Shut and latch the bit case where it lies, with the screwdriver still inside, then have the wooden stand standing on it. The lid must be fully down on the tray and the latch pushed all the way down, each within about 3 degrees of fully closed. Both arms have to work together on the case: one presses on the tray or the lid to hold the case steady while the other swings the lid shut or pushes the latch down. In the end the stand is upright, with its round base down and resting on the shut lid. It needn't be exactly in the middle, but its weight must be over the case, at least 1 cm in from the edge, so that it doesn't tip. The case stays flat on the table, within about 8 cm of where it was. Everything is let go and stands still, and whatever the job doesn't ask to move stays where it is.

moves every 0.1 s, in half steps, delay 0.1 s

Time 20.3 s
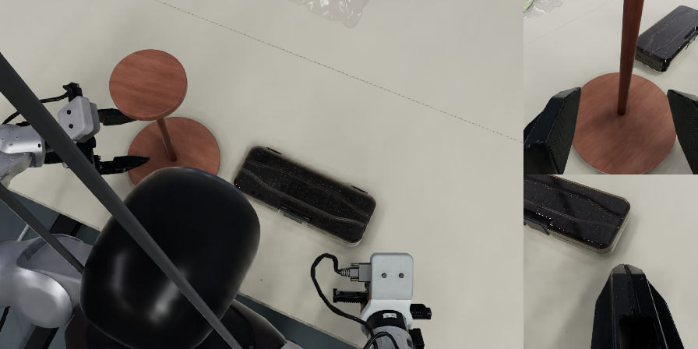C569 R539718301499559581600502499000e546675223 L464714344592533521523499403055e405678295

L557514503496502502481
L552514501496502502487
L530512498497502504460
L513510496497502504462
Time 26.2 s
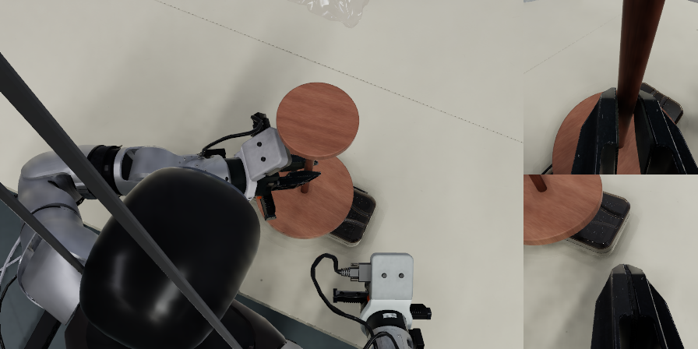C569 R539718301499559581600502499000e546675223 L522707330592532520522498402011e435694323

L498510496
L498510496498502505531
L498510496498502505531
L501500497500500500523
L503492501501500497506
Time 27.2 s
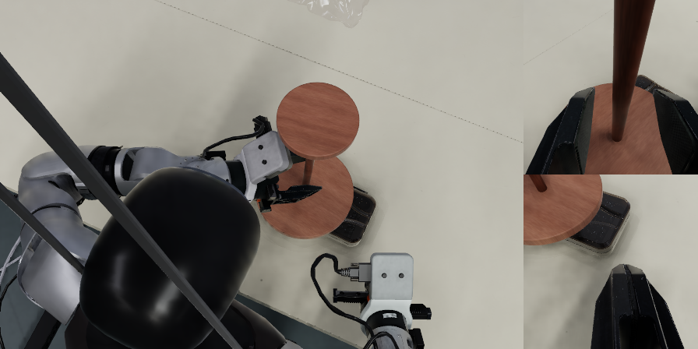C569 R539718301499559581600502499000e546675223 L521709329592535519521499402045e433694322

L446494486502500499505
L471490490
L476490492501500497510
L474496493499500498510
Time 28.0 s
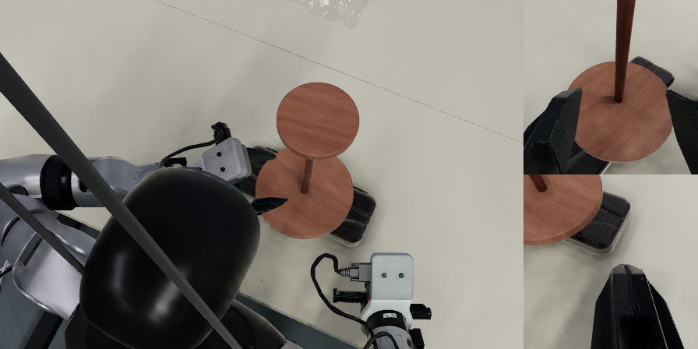C569 R539718301499559581600502499000e546675223 L509707326592535520521499402059e421688318

L482500495
L482502495
L485502496
L492500497
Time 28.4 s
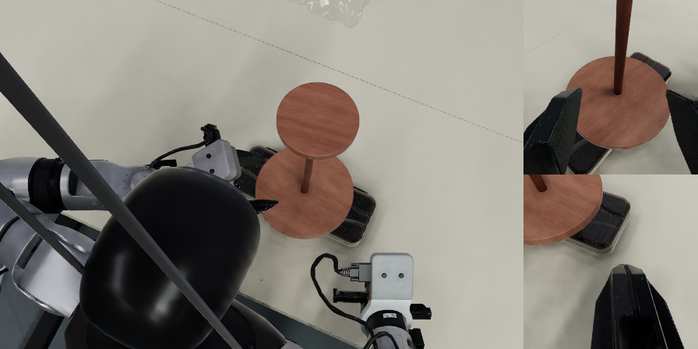C569 R539718301499559581600502499000e546675223 L506707325592535519521498402059e419687316

L496502500
L496504500
L496506500
L496506500
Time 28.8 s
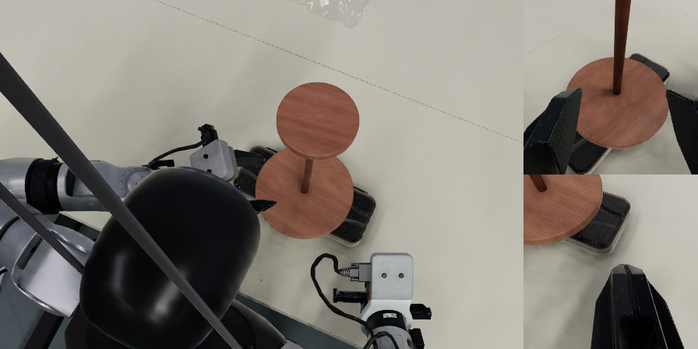C569 R539718301499559581600502499000e546675223 L506707325592534519521498402059e418686316

L498506501
L498504501
hold
hold
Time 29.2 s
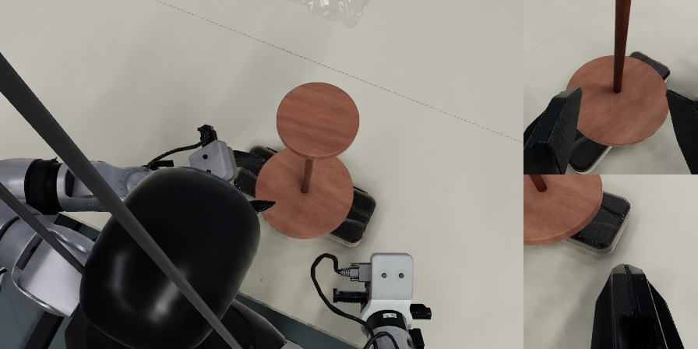C569 R539718301499559581600502499000e546675223 L506707325592535519521498402059e418686316

hold
hold
hold
hold
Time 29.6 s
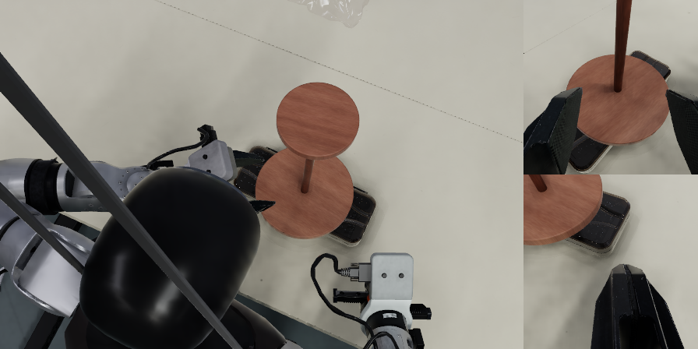C569 R539718301499559581600502499000e546675223 L506707325592535519521498402059e418686315

hold
hold
hold
hold
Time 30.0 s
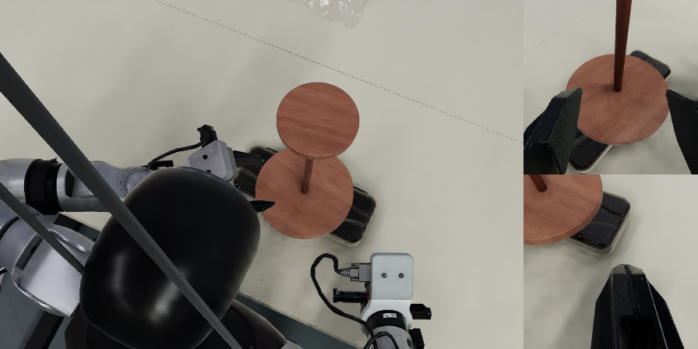C569 R539718301499559581600502499000e546675223 L506707325592535519521498402059e418686315

hold
hold
hold
hold
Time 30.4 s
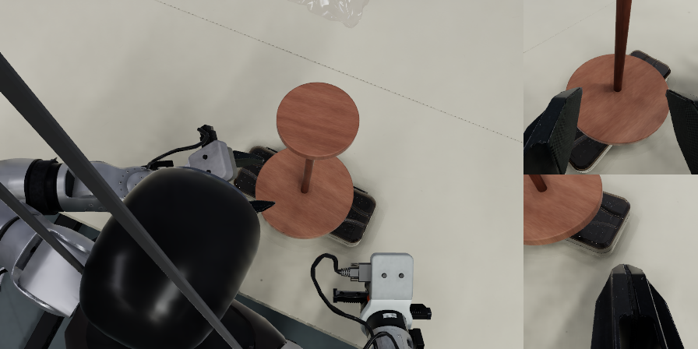C569 R539718301499559581600502499000e546675223 L506707325592535519521498402059e418686315

done
